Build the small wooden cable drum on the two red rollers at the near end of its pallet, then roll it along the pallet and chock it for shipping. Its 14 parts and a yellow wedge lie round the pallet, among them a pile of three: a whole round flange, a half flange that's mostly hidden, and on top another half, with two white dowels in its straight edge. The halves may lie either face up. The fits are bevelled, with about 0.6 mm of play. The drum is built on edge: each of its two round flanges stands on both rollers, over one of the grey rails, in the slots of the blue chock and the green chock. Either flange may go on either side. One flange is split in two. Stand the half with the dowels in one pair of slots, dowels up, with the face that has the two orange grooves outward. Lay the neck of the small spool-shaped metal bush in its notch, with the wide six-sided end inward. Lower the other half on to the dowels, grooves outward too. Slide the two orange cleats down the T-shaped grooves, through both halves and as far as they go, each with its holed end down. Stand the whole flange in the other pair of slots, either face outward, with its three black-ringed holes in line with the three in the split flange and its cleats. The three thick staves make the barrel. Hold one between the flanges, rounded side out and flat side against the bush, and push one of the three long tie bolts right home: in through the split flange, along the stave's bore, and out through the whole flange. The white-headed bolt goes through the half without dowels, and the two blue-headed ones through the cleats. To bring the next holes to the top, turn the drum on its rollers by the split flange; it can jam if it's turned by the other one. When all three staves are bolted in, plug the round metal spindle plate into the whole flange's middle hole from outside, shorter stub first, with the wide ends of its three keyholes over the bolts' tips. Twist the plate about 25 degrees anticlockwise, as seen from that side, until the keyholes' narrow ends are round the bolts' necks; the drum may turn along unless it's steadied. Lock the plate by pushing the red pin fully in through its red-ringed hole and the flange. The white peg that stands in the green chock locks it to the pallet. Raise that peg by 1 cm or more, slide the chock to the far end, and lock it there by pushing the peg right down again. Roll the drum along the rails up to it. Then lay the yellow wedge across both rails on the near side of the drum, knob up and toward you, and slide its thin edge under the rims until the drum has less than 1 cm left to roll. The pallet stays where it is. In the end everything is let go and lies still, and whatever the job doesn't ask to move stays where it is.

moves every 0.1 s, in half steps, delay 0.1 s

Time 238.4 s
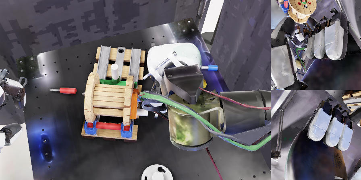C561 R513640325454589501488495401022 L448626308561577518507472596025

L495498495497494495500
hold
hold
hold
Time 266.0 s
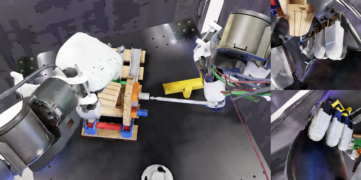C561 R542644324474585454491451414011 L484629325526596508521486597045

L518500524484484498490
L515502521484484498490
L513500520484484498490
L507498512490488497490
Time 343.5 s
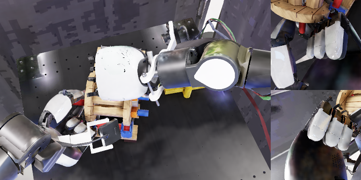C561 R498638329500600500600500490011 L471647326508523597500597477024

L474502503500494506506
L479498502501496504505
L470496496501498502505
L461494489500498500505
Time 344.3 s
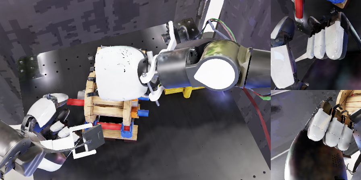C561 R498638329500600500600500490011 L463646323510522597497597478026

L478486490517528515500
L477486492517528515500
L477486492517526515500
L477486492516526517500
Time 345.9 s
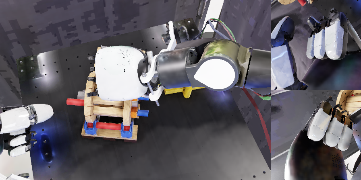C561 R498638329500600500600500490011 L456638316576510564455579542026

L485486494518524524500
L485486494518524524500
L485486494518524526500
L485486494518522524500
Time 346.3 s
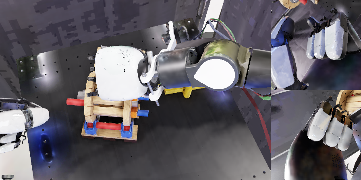C561 R498638329500600500600500490011 L455636315584516551452565559026

L487486494518522524500
L488488492518524526500
L486488492520524526500
L485486494520522526500
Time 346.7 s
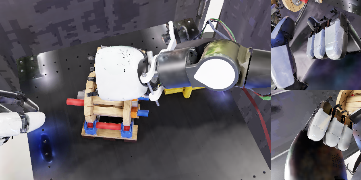C561 R498638329500600500600500490011 L454634314589525539454549574026

L485486494520522526500
L489486495520520524500
L493484496521520522500
L493482494519518520500
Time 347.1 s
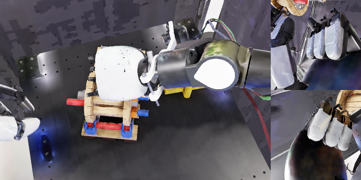C561 R498638329500600500600500490011 L452633312588539527460530587026

L494482492519518520500
L492486492520520524500
L494486492521520522500
L494484492520518524500
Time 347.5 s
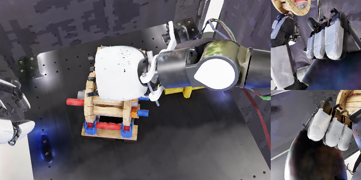C561 R498638329500600500600500490011 L450631311584550521470511595026

L494486492520518524500
L494484492518518524500
L492484492520520524500
L492486490522520527500
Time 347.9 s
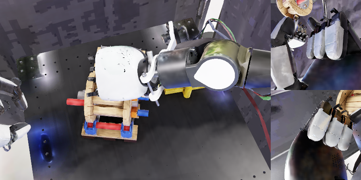C561 R498638329500600500600500490011 L449629310577562517483494598026

L492486490520518526500
L492488490520518526500
L492488490522518527500
L494486490520518524500
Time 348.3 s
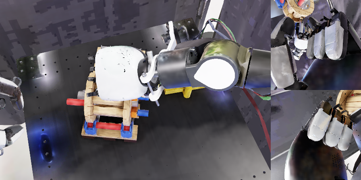C561 R498638329500600500600500490011 L448627308565574518499477597026

L496490493511510513500
L497494495505504505500
hold
hold
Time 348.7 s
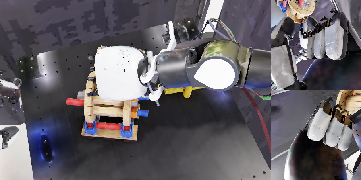C561 R498638329500600500600500490011 L448626308562576519505472596026

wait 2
R500500500500500500524
R500500500500500500524
R500500500500500500517
R503498505502500501511
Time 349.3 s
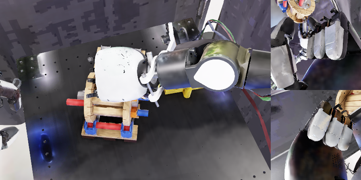C561 R498638329499600499600501490021 L448626307562576519505472596026

R503498505502500501508
R503500505502500501507
R501500502502500501506
R501500502500502500505
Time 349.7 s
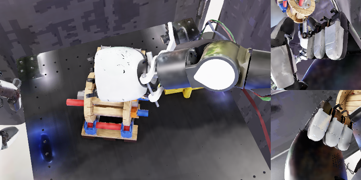C561 R498638329499600500600501491024 L448625307562576519505472596026

R501500502500500500505
R501484502501500498505
R503468503
R503460505
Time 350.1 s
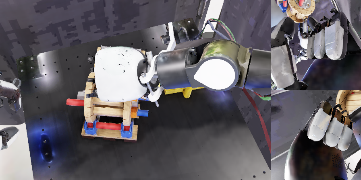C561 R498637328501600498600499490025 L448625307562576519505472596026

R500456506
R501474504
R501488504
R501496504
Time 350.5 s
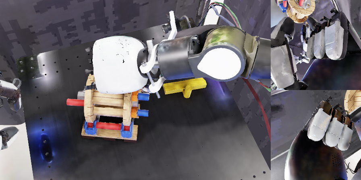C561 R498631329500600499600500490025 L448625307562576519505472596026

hold
R499496502
R499496502
hold
hold
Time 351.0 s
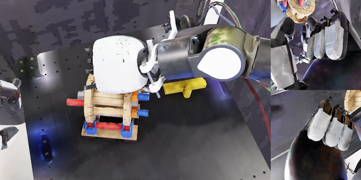C561 R498631329500600499600500490025 L448625307562576519505472596026

R502502499493510511473
R507506498484518520473
R513506499481522524483
R519508499479524523500
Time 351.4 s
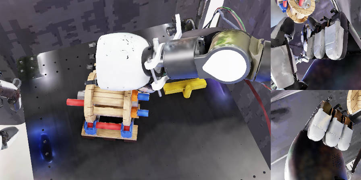C561 R499632328489599492598509481000 L448625307562576519505472596026

R517504498479526523500
R519502497479526525500
R521500500481526524500
R524502496479528523500
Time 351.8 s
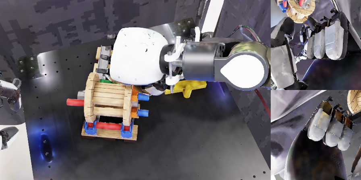C561 R501632328471594481590521463000 L448625307562576519505472596026

R526502497482526522500
R526502495482526522500
R528504497482528522500
R530504498482528520500
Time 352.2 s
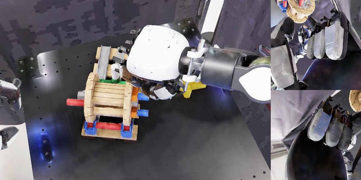C561 R506633326453585476578527444000 L448625307562576519505472596026

R530504498483528518500
R529504493480528519500
R527508493480530519500
R529510493483530518500
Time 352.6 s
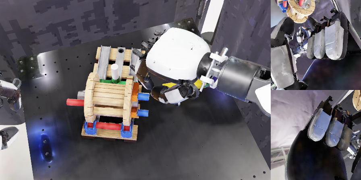C561 R511634325438575475563528427000 L448625307562576519505472596026

R525512492481530517500
R525512492481530516500
R522516494481532516500
R521518493481532517500
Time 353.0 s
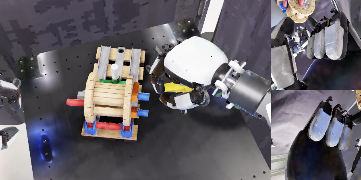C561 R515636324426564481543524413000 L448625307562576519505472596027

R513524491481530516500
R509526490482530514500
R505530491481532516500
R499536487479530515500
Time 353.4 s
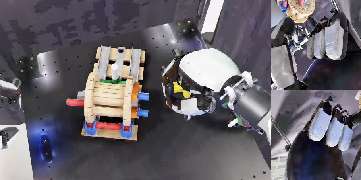C561 R518640324416554491520516403000 L448625307562576519505472596027

R495542488482528514500
R490540491484526512500
R489532493488520507500
R487526494490514506500
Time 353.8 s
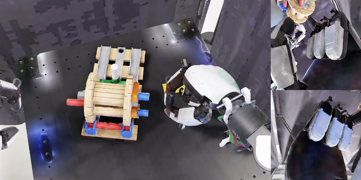C561 R517647322411546501502506400000 L448625307562576519505472596027

R488522497494512507500
R490520497495510505500
R491520495495508503500
R490518497495508503500
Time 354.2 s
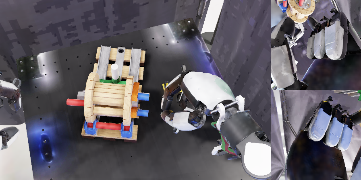C561 R516650322410544506495503400000 L448625307562576519505472596027

R492518498495510503500
R492518498495510503500
R493512496497504503500
R495506496
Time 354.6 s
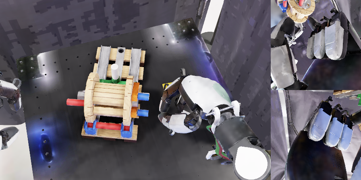C561 R515653322410542509490500401000 L448625307562576519505472596027

hold
hold
hold
R487500501
R479498500
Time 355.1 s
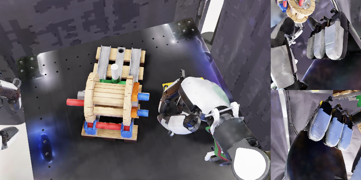C561 R515653322410542509490500401000 L448625307562576519505472596027

R477498500
R479498500
R483500502
R483500502
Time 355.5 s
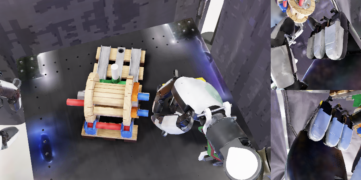C561 R511653322410542509490500400000 L448625307562576519505472596027

R484500500
R484500500
R487500501
R490498499
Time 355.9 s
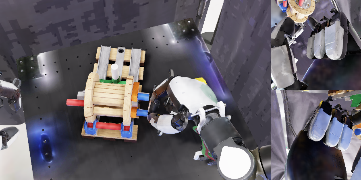C561 R509654322410543510489500401000 L448625307562576519505472596027

R492496498
R492496498
R494496498
R494496498
R494496498
R494496498
R494498498
R494498498
R496498499
R496498499
R496498499
R496498499
R496498499
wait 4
R513500499
R528500497
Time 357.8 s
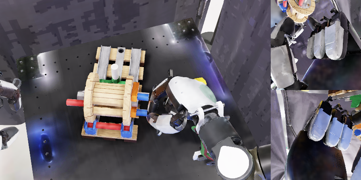C561 R509654322410542510489499401000 L448625307562576519505472596027

R540500499
R550504499
R553466511501498482530
R552424521504494470530
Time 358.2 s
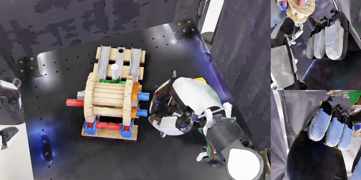C561 R513652320411545504495500400002 L448625307562576519505472596027

R537398533506494472526
R530410535503494474516
R513434535499494475510
R497446534499492475507
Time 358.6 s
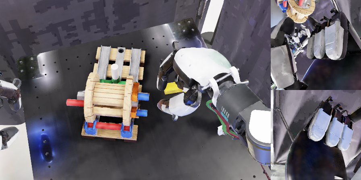C561 R515633326421561499506507400022 L448625307562576519505472596027

R480460542499490473506
R467470543498488470505
R455490544496486468505
R447504541498486468500
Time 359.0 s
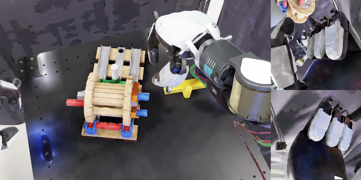C561 R509624336436577495517509402024 L448625307562576519505472596027

R444526536498486468500
R443542532497484466500
R464538517496490478500
R470546510495492480500
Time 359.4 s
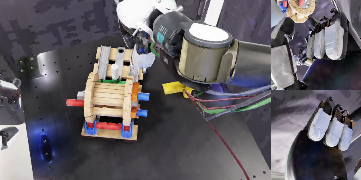C561 R498626343452587492529507405024 L448625307562576519505472596027

R478556513497490474500
R481558517499492475500
R484554506497494481500
R492550500497496482500
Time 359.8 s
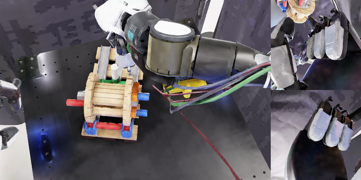C561 R492633347464593491537505407024 L448625307562576519505472596027

R501546498496496484500
R506540500497498487500
R510536501497500489500
R512534501497500489500
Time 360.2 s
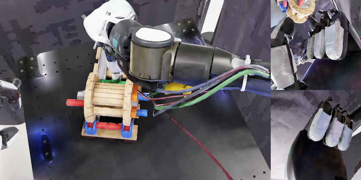C561 R489638347470595490540503408024 L448625307562576519505472596027

R512532501497500489500
R512532501496500491500
R513532499496500491500
R515526500496502491500
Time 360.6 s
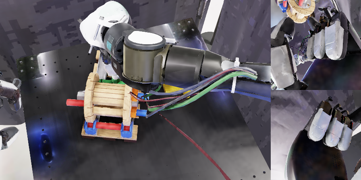C561 R488641347473596490542502409024 L448625307562576519505472596027

R517520498496502493500
R519518499495502495500
R521518500495504495500
R523516500495504495500
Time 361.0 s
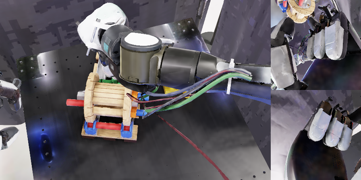C561 R488641347474596490543502410024 L448625307562576519505472596027

R521516500495504495500
R517514498
R512508501
R508504502
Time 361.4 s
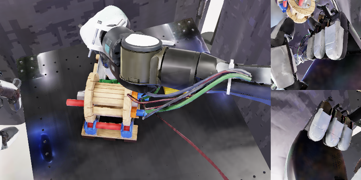C561 R489643347476596489542499409024 L448625307562576519505472596027

hold
hold
hold
R500510500
R500516500
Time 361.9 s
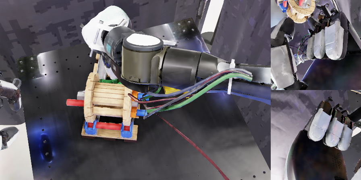C561 R490643347477597488541499409024 L448625307562576519505472596027

R500518500
R498514499
R498514499502500501496
R499518498
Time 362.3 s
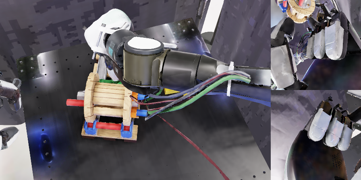C561 R490646348476596489541500409024 L448625307562576519505472596027

R499518498
R499512498500498500477
R499508498500500500477
R498502499500500500487
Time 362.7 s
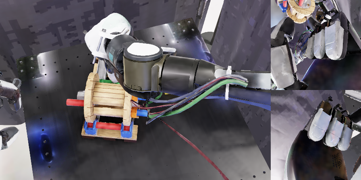C561 R490649347476596489541500409014 L448625307562576519505472596027

R498500499500500500489
R498500499500500500490
R498500499500500500490
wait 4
R501492502
R503484505
R503480505
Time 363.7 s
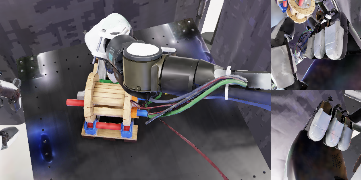C561 R490648347477597489541499409014 L448625307562576519505472596027

R501476502
R503474505
R501472504
R501480502
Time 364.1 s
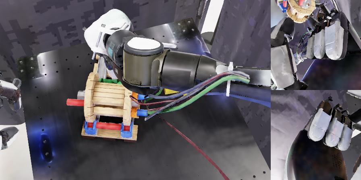C561 R490646348477597488541499409014 L448625307562576519505472596027

R501486502
R501490502
R501492502
R501492502
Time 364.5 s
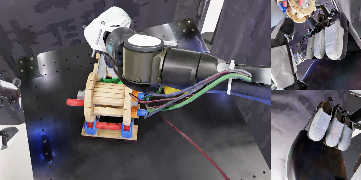C561 R490645348477597488541499409014 L448625307562576519505472596027

R500492500
R499494502
R499496502
R500496500
R500496500
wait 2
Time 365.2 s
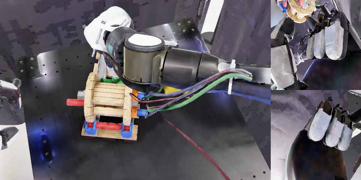C561 R491644348476596488541499409014 L448625307562576519505472596027

hold
hold
hold
hold
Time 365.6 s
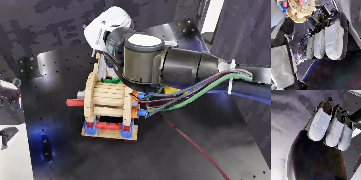C561 R490644348476596488541499409014 L448625307562576519505472596027

hold
hold
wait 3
R496502505
R492504508500496500490
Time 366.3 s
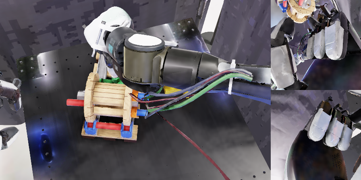C561 R490644348476596488541499409014 L448625307562576519505472596027

R492504506
R493504502
R495512496
R495514495
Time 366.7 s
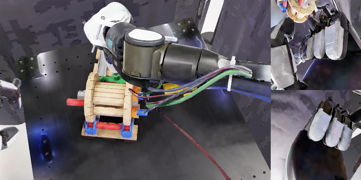C561 R491643349477597489541499409014 L448625307562576519505472596027

R495514495
R495512495
R495508495
R496508493
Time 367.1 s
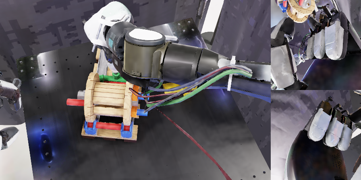C561 R491643350477597489541500409014 L448625307562576519505472596027

R496506493
R497506495
R497506495
R497506495
